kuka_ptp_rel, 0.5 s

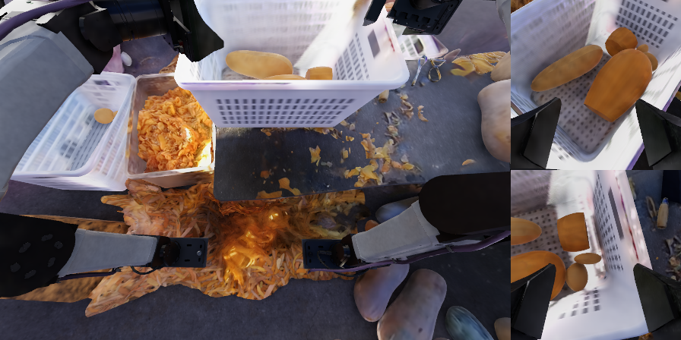R joints -3 107 121 -49 6 9, 500 -286 326, 80 -15 -58, -23 -97 -6, 86. L joints -3 96 90 -12 47 13, 467 108 327, 61 -76 -22, -78 -63 3, 87. Camera 74 1 564, 32 0 -95, 1 -100 0

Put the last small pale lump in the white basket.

END
